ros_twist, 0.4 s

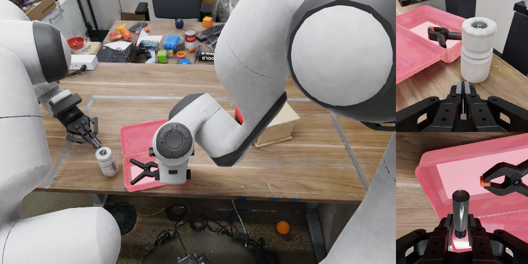R 384 104 98, 54 14 -83, -12 99 8, 17. L 446 374 61, -50 -68 -53, -81 59 0, 1. Camera -100 5 734, 67 2 -74, 3 -100 0

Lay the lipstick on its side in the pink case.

right_twist: {linear: {x: -0.001, y: 0.005, z: -0.025}, angular: {x: -0.16, y: -0.01, z: 0.26}}
right_gripper: {position: 0.005}
left_twist: {linear: {x: 0.000, y: 0.000, z: 0.000}, angular: {x: 0.00, y: 0.00, z: 0.00}}
left_gripper: {position: 0.000}
